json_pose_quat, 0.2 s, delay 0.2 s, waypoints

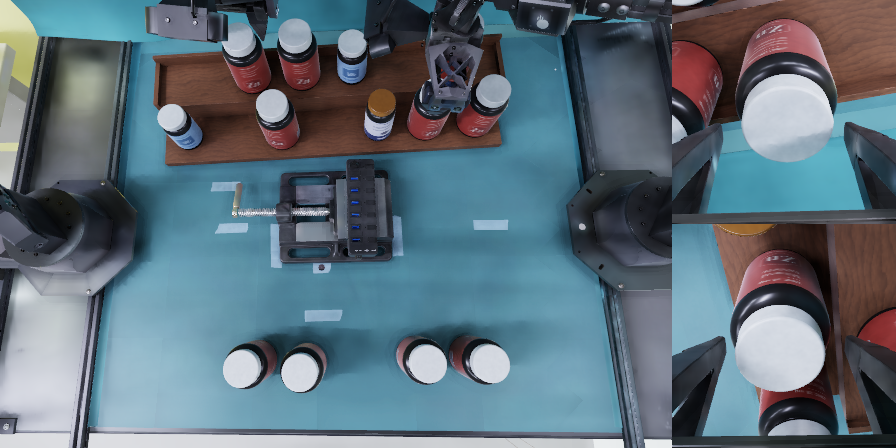R 203 -136 133, 0 1 -100, 99 -10 0, 65. L 276 161 176, 0 0 -100, 15 99 0, 66. Camera -133 4 676, 22 3 -97, -1 -100 -3
{"right": {"position": [0.203, -0.136, 0.133], "rotation": [0.002, -0.742, -0.670, -0.004], "gripper": 0.065}, "left": {"position": [0.276, 0.161, 0.176], "rotation": [0.000, 0.074, 0.997, -0.002], "gripper": 0.066}}

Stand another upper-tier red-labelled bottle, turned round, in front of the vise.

{"right": {"position": [0.200, -0.140, 0.128], "rotation": [0.000, -0.746, -0.666, 0.005], "gripper": 0.066}, "left": {"position": [0.274, 0.164, 0.171], "rotation": [-0.005, 0.078, 0.997, 0.007]}}
